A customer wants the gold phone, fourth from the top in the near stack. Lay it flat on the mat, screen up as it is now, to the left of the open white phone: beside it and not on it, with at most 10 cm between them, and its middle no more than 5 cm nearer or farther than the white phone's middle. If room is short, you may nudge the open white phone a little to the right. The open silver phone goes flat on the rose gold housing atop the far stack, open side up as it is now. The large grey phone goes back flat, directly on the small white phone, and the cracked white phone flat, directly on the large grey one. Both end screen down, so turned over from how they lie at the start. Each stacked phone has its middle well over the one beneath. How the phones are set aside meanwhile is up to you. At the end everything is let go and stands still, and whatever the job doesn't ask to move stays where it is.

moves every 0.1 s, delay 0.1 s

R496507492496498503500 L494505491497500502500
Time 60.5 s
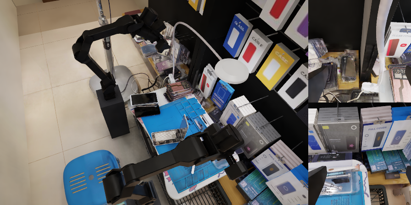C555 R577675320571565527535500406087 L521674470572563530539500408086

R492514485492496506500 L487509482495499503500
R485524472488493510500 L477516468492499506500
R480530464486490513500 L471521459490499508500
R477534459487489516500 L468524454490501510500
R476536458489490517500 L467524453491503511500
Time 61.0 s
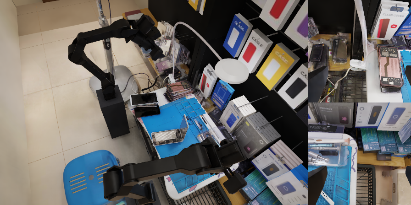C555 R570685308557579522545491411086 L511680455565572523540493409086

R477536458494492516500 L467524453494506510500
R478534460497493515500 L467525453495508511500
R483525470500495510500 L467529456497509510500
R488519478501497507500 L468532457499510510500
R494510490501498503500 L471538462501511509500
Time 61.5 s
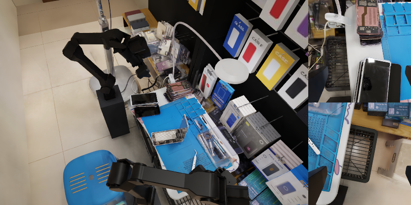C555 R559700289534591522557498418086 L494693432552585510530493405086

R498503497 L472542465503511509500
L478540473503509507500
L483535480503507504500
L491520490502503502500
L497506497
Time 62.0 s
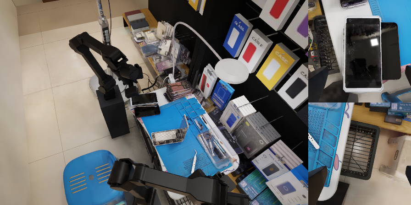C555 R558702287532592523558500419086 L483711418543590507515500401086

hold
hold
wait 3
L506514501
L511527503
L514536505
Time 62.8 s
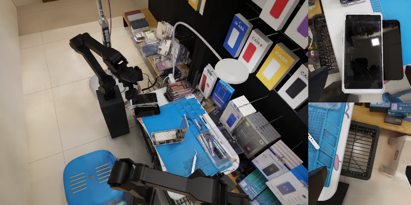C555 R558701287532592523558500419086 L484715419543590508516501401086

L514536504500500499500
L509529503
L505520501
L502515500
L500514500
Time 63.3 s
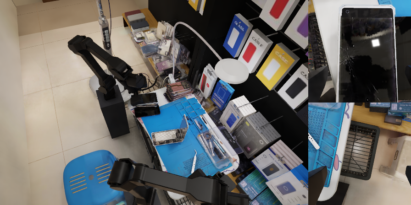C555 R558701288532592523558500419086 L488729420544590508516501401086

L500509500
L500503500
hold
hold
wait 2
L499501501500500500477
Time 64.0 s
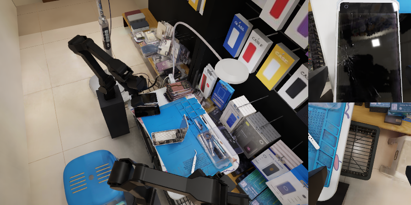C555 R558701288532592523558500419086 L488732420544590508516501401086

L500500500499500500477
L500500500500500500488
L500500499500500500490
L500500499500500500490
L499501501500500500490
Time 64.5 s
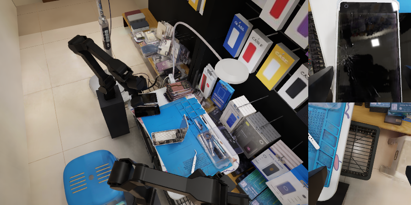C555 R558701288532592523558500419086 L488732420544590507515500401073

L501485497500501500490
L501472494500503501490
L511473472500514500490
L518484454500523501490
L521493442500527502490
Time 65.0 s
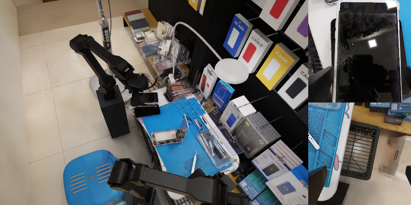C555 R558701288532592523558500419086 L490724413543590503504501400073

L522495441500526502490
L522497441501525501490
L522496441500524500490
L522497441500523500490
L522496441499522500490
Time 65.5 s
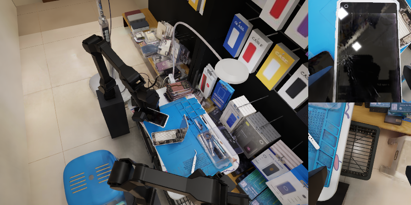C555 R558701288532592523558500419086 L502723384536592485460501408073

L521497441499522499490
L521497440499522499490
L522497440499521498490
L522497441499521498490
L524501443499520498490
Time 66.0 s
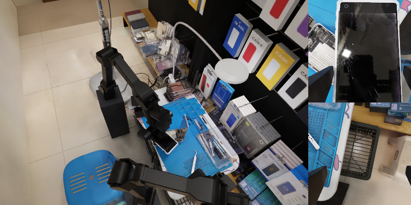C555 R558701288532592523558500419086 L513723355528592471429499429073

L525504443498520498490
L527516450498518497490
L529525456498516497490
L523529467499510498490
L517527474499505499490
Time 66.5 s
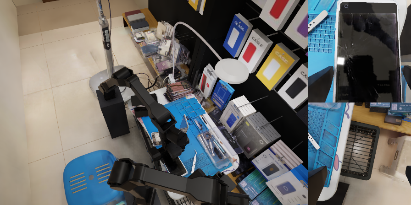C555 R558701288532592523558500419086 L526733330519590462411500454073

L508520483
L505514489
L502509496
L501508498
L500505499
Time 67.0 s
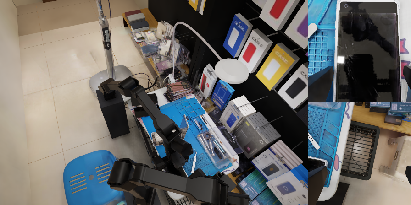C555 R558701288532592523558500419086 L529741324519590460410500457073

L500503499
L499502500
L499502501
L500503501
L499503500
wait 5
L500501500500500500514
L500500501500500500513
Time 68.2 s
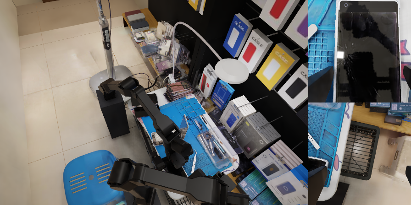C555 R558701288532592523559500419086 L530741324519589459410500457075

L496486506500499500510
L493470510
L481461520500494501500
L470461528501490502500
L465470540502485503500
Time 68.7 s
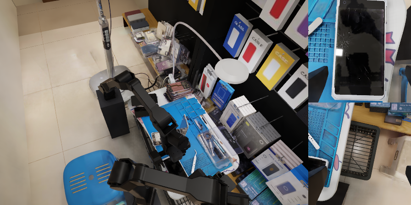C555 R558701288532592523559500419086 L524731330519590462412499453086

L464476547502483502500
L470486554501480502500
L476492559501479501500
L478496561500479501500
L479497561500478500500
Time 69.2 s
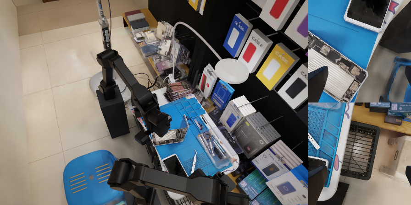C555 R558701288532592523559500419086 L508722355527592473431499427086

L478496560500477500500
L478496560500477500500
L478496561500477499500
L478498561500476499500
L479497561499475498500
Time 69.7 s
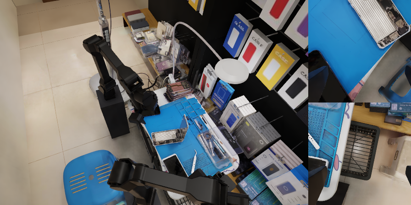C555 R558701288532592523559500419086 L496720386536592487465501406086

L478497561499475498500
L479497559499475497500
L480497555499475497500
L485498541499480497500
L489498529499485498500
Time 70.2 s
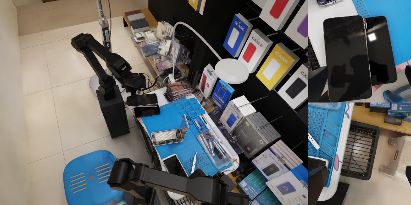C555 R558701288532592523559500419086 L486719414543590504507501400086

L495498513499493499500
L499498504
hold
hold
L506510500500501499500
L510522500
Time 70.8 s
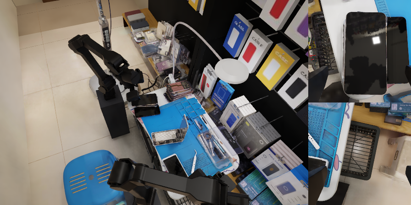C555 R558701288532592523559500419086 L484719420543590508516500401086

L511527500500502499500
L510525499
L507519499
L504514500
L501512500
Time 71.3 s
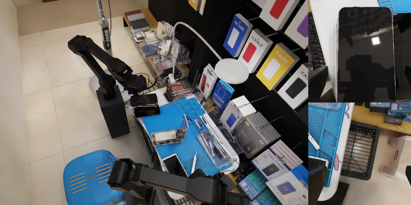C555 R558701288532592523559500419086 L488730420544590507514500401086

L501511500
L501506499
hold
hold
hold
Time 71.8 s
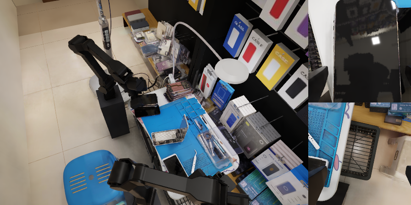C555 R558701288532592523559500419086 L488734420544590506514500401086

hold
L500499500500500500475
L501499500500500500475
L500500500500500500487
L500500500500500500490
L500500500500500500490
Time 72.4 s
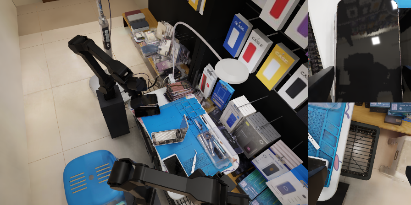C555 R558701288532592523559500419086 L488734420544590506514500401072

L500500500500500500490
L501486497500502500490
L502472494500503500490
L510474475500513501490
L516483456500522502490
L521492445501526501490
L521496442501526501490
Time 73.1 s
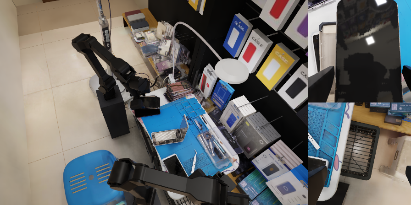C555 R558701288532592523559500419086 L492725408542591497493500400072

L522498443501525501490
L522497443500524501490
L522497443500523500490
L521498442500522500490
L521498442500522500490
